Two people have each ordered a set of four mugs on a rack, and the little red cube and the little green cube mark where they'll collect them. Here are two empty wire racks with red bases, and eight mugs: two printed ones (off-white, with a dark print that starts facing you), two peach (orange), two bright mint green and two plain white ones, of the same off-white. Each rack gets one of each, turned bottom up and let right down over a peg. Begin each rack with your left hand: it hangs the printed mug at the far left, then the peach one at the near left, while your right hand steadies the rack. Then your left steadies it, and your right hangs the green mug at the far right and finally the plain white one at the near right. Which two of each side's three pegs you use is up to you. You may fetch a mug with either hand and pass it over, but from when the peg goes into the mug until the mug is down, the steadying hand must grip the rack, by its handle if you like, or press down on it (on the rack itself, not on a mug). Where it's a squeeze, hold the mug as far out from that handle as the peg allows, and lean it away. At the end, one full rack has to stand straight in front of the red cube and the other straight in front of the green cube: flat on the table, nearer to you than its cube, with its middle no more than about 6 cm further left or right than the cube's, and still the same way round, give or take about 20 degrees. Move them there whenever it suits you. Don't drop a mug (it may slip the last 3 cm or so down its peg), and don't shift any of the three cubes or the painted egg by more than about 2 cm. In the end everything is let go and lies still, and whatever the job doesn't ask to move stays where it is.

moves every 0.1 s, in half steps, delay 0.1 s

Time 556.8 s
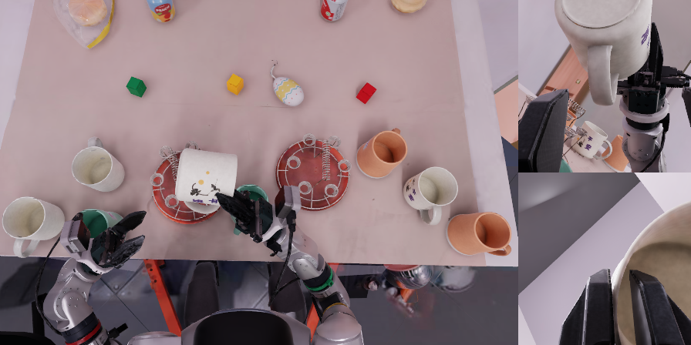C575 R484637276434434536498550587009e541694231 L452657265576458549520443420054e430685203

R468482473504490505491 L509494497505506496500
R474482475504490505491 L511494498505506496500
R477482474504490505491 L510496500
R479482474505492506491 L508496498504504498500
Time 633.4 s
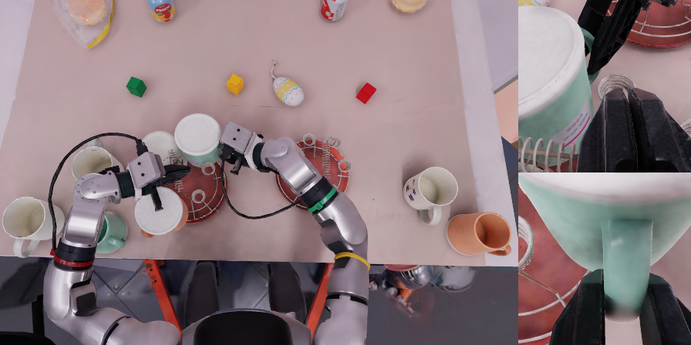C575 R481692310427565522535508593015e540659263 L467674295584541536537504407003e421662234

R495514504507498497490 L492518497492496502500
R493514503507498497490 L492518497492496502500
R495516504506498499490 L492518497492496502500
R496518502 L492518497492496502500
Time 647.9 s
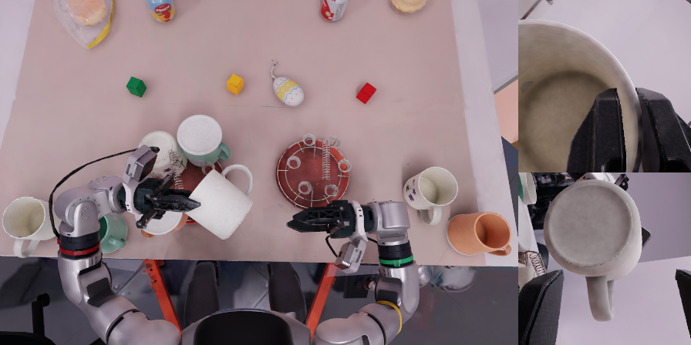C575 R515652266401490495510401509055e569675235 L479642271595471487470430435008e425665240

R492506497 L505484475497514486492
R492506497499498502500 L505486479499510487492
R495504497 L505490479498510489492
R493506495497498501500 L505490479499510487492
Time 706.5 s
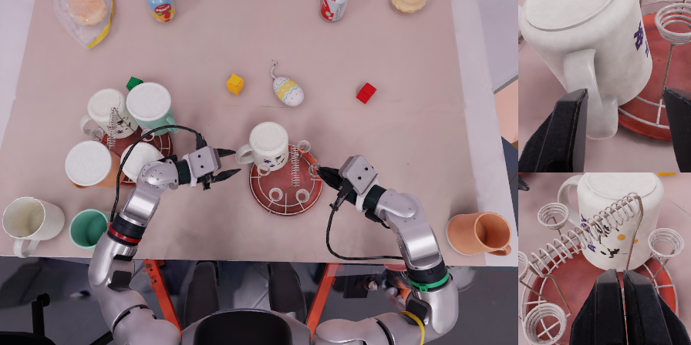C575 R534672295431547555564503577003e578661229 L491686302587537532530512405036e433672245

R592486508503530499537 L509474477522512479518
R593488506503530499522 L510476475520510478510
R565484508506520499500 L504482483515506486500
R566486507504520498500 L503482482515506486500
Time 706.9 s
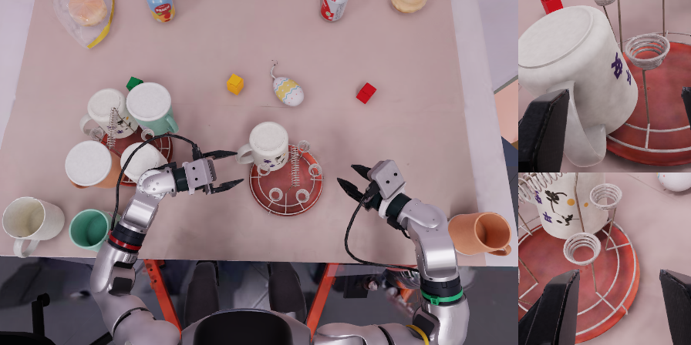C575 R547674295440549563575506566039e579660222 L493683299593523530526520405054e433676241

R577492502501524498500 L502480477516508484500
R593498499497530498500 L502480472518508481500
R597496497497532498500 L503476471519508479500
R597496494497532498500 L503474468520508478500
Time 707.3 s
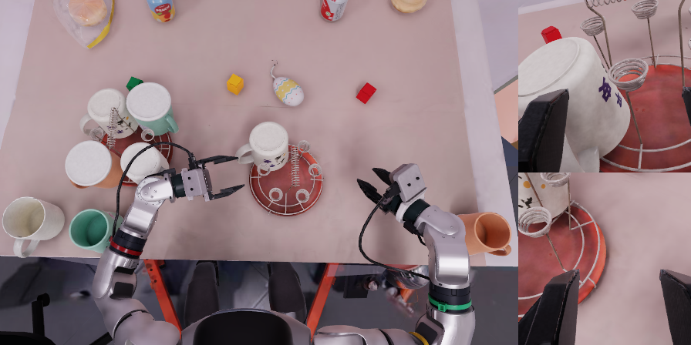C575 R559676294449551569583508555039e580659219 L493680295596511528524527407054e433678239

R596498491497530498500 L501474467520510478500
R596498488495530497500 L501474467518510478500
R595498483495530497500 L500476468516510477500
R594498480496530495500 L500476468514510476500
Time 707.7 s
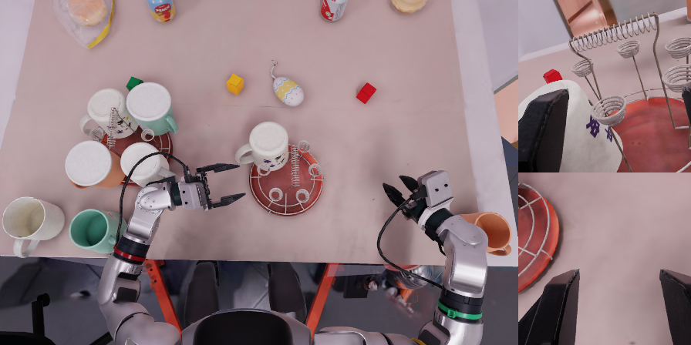C575 R574679291460555573591511540039e580658215 L494675289597496522522535409054e434682236

R593496475495530494500 L500478468514510476500
R593494472495530494500 L497480469514510476500
R592494469493530495500 L497480469514510476500
R590494465493530495500 L496482471513510475500
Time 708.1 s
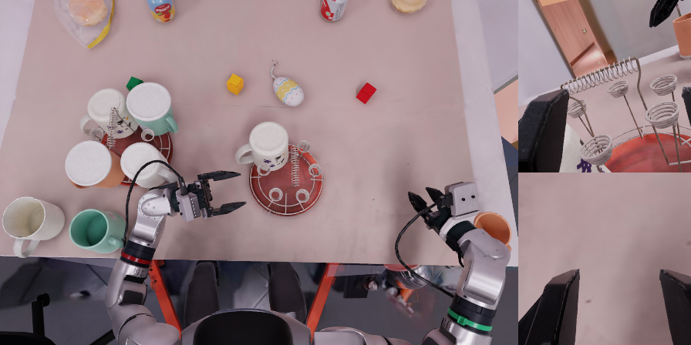C575 R588681286473560575596512524039e581657212 L495671284597480514522540411054e437685234

R588492461492532494500 L496484471512510476500
R587492458493530493500 L496484471512508476500
R584490456493530493500 L496486471513508477500
R582488452493530493500 L495488472514508476500
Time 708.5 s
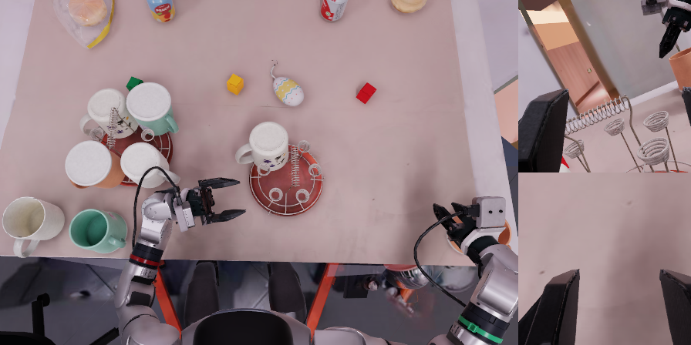C575 R602683279487566574599512507039e581654210 L494668279594466506522545414054e440688233

R572486455492528494500 L495492475513506477500
R553486469496520495500 L495496482507504483500
R545486470496516495500 L499500484506504487500
R541488470496514495500 L500500486505504489500
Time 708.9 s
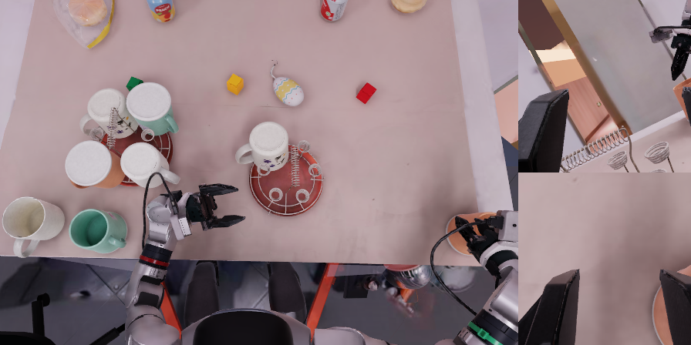C575 R611683273498570572599510493039e581653209 L494666275589455500525549417054e444690233

R539488471496516495500 L499502487505502489500
R532486478498512496500 L499500487504502491500
R528488481498510496500 L500502490503502492500e497500501
R527488482498510496500 L501504491500502493500e494498501
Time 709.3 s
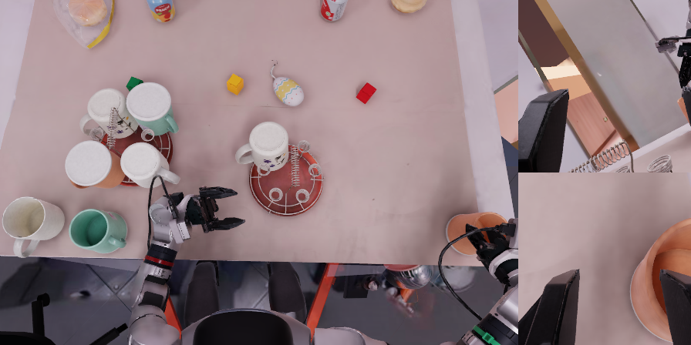C575 R617682268503572570598510485039e581651208 L494665274586449497528552419054e446691233

R523488484499508494500 L503504492499504494500
R522488486499508494500 L503502492500504493500
R520488485498508496500 L501502491
R520490485498508496500 L503502492501502496500
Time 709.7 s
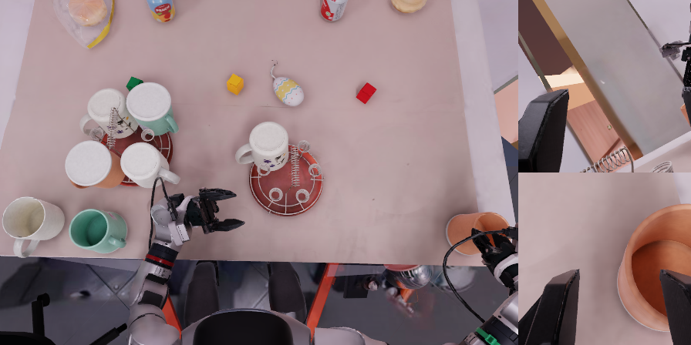C575 R619682266507572569598509482039e581651208 L493665273584447496529553420054e446691233

R517490490498506496500 L503502492
R513490495 L503504492
R511492495 L503504495
R508492496 L503504495e494496501
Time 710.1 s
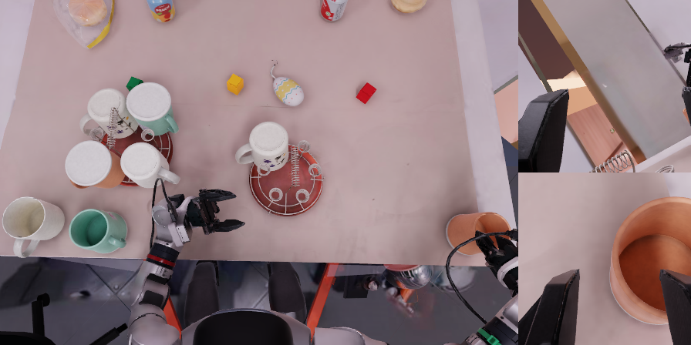C575 R620682264508573568597508479039e581650208 L493664272584446495530553421054e446691233

R508492496 L503504495
R507492497 L502504497
R506492499
R506494499
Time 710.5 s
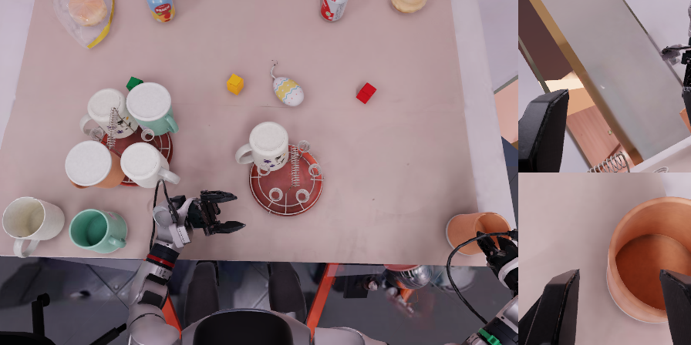C575 R621681264509573568597507479039e581650208 L494665272584445495529553420054e446691233

R504498498
hold
hold
hold
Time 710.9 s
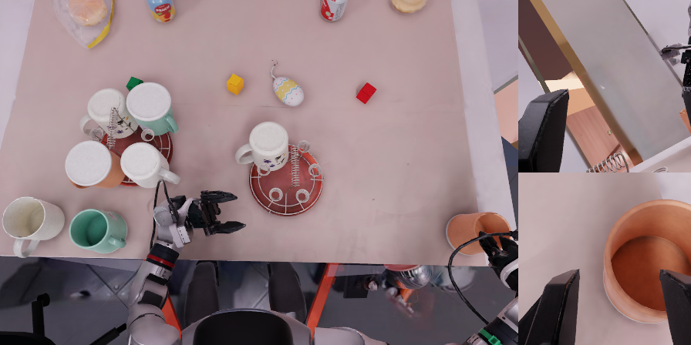C575 R622681264510573568597507478039e581650208 L494665272583445495529552420054e446691233

hold
R499512509503502499500
R500524517504506501500
R498540528507508500500
R498550530506510502500
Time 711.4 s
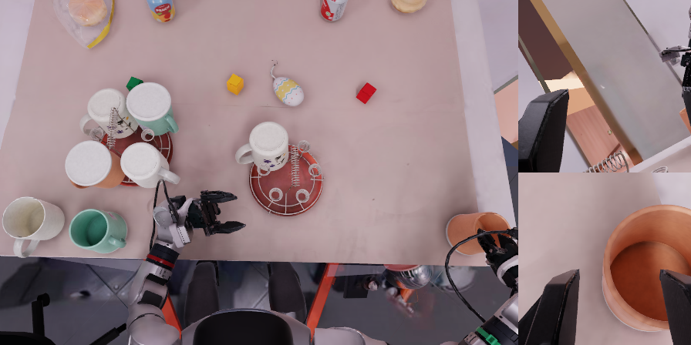C575 R622683266512571569597507476039e581652209 L494665272583445495529552420054e446691233

R498552530504506501500
R501546527
R502542521
R502530511
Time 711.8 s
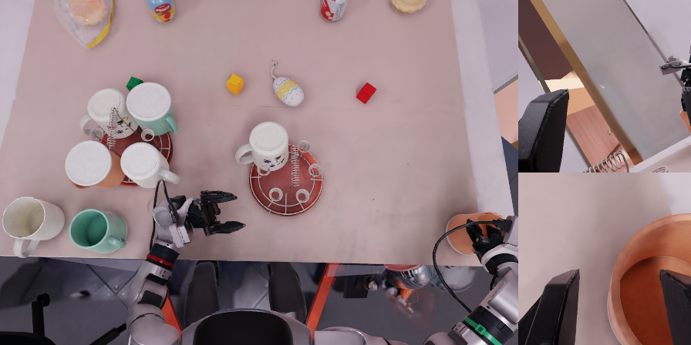C575 R622690272514569571596508474039e580657211 L494665272584445495529552420054e446691233

R503526507
R503522507
R502522508
R503522507
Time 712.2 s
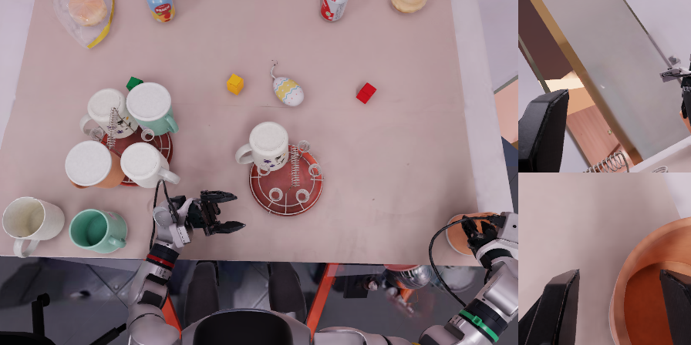C575 R622694274514569571596508474039e580659214 L494665272584445495529552420054e446691233

R502520508
R503520507
R501520506
R501514503
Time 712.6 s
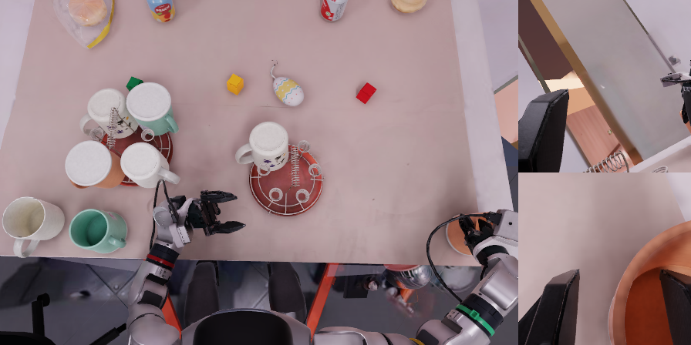C575 R623697275514569571596508473039e580660216 L494665272584445495529552420054e446691233

R501508503499500502461
R499504502500500500461
R499504502500500500476
R497502501500500500487
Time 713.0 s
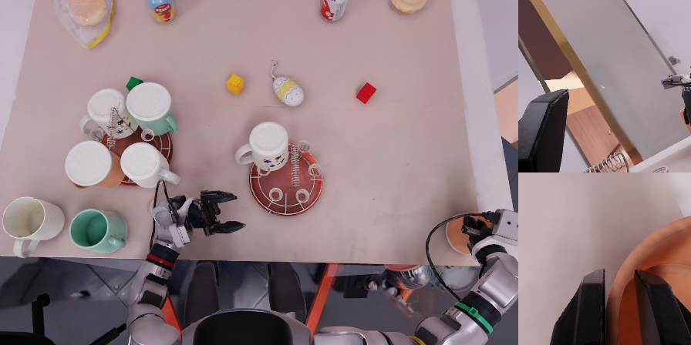C575 R623698275514569571596508473014e580660217 L494665272584445495529552420054e446691233

R499502502499500502487
R499502502499500502487
R497504501
R497504501
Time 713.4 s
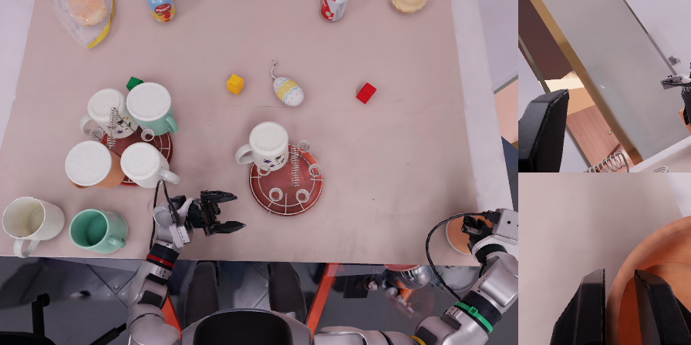C575 R623698276515569571596508473014e580660217 L494665272584445495529552420054e446691233

R498502499
hold
hold
R497474501
R499444502498500499490
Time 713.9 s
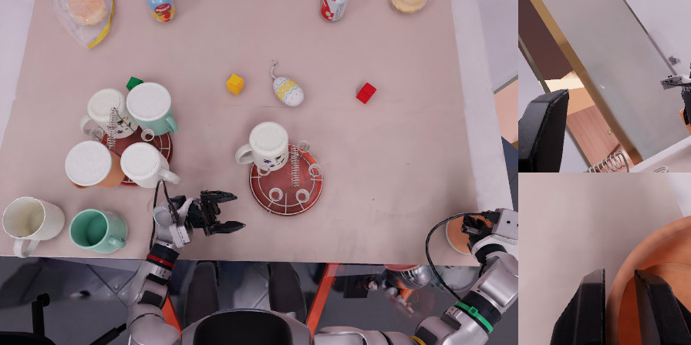C575 R623698275514570570596508473014e580660217 L494665272584445495529552420054e446691233

R476432520507492505490
R456424545520482506488
R456440545520482506488
R453452543520480506488
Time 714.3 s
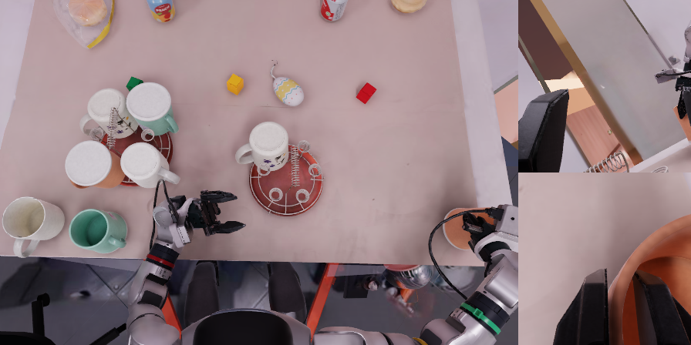C575 R618692277507569572596514477012e580657216 L494665272584445495529552420054e446690233

R444460546522478510490
R444460546524478512490 Le488492506
R439462543524478512490 L498500499e488492506
R433462541525476513490
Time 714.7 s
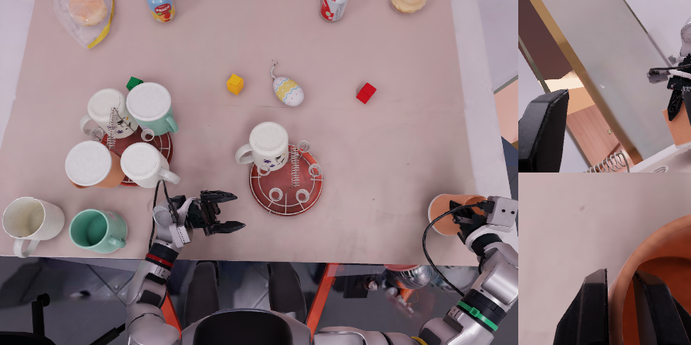C575 R609689283494563577597523489012e580658216 L494665272584446495529553420054e445690234

R437462539524478512490 L500500500501498498500
R436456536525478513490 L498500499
R430452534526476515490
R438454530524478514490
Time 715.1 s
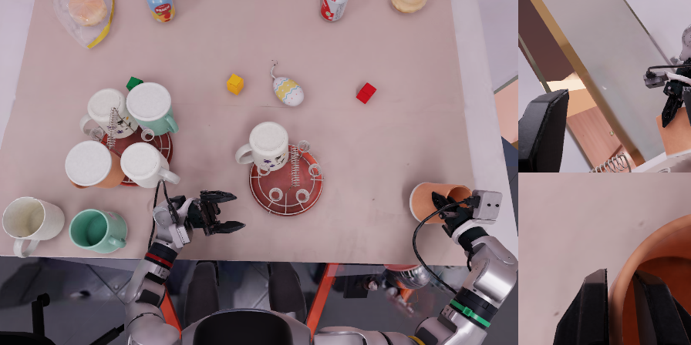C575 R598687288479555581595532503012e580661216 L494665272583445495530552420054e444690234

R435448528525478513490
R429448526527476517490
R438450523524478514490
R439444518526478515490
